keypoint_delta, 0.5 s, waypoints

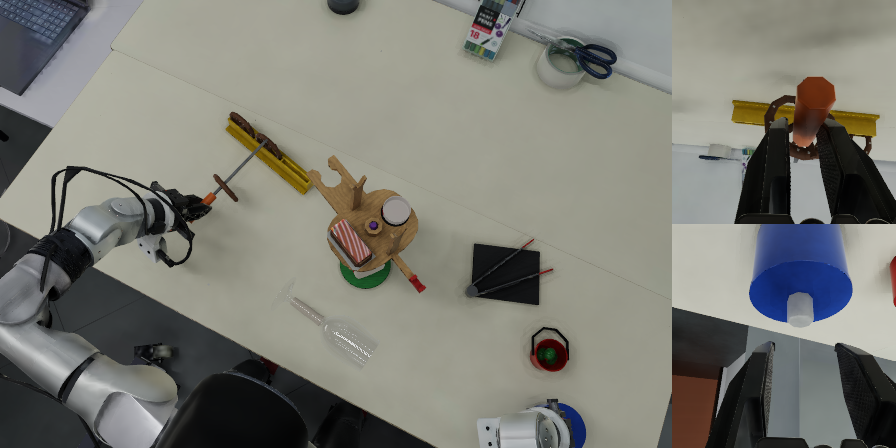R 321 829 -28, 58 82 3, -5 0 100, 35. L -228 869 330, 49 76 43, -75 11 65, 14. Camera 940, 0 95 32, 100 0 0

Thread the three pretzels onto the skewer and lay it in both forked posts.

R500500501499499494500500503 L487511492500503491480509509
